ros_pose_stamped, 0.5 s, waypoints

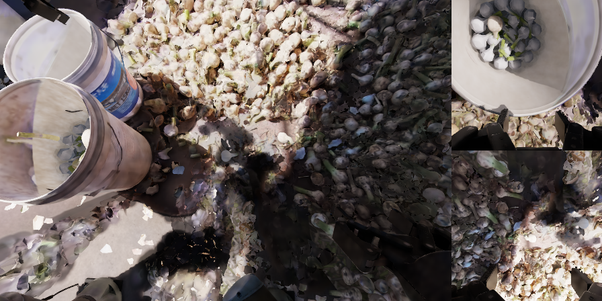R 372 -366 421, 48 -1 -87, 1 100 0, 88. L 838 332 392, 38 -2 -93, 67 70 25, 60. Camera 393 -138 747, 23 3 -97, 4 -100 -2
right_pose: {position: {x: 0.3719, y: -0.3655, z: 0.4209}, orientation: {x: 0.006, y: 0.968, z: -0.002, w: 0.250}}
right_gripper: {position: 0.0876}
left_pose: {position: {x: 0.8385, y: 0.3324, z: 0.3921}, orientation: {x: 0.381, y: 0.904, z: 0.064, w: 0.181}}
left_gripper: {position: 0.0595}

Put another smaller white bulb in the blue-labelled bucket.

left_pose: {position: {x: 0.8160, y: 0.1927, z: 0.3095}, orientation: {x: 0.437, y: 0.888, z: 0.034, w: 0.138}}
